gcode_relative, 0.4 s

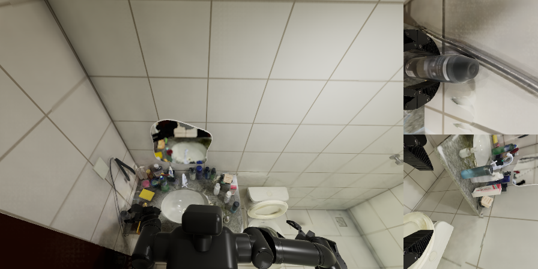R 173 -529 123, 70 56 -44, 62 -78 0, 105. L 234 538 63, -2 88 -47, 100 2 0, 47. Camera -99 9 1309, 68 0 -73, 1 -100 1

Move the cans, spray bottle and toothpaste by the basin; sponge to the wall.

T2 G91 G1 X7.4 Y-2.0 Z9.1 A0.0 B-0.1 C-0.9 S1.9
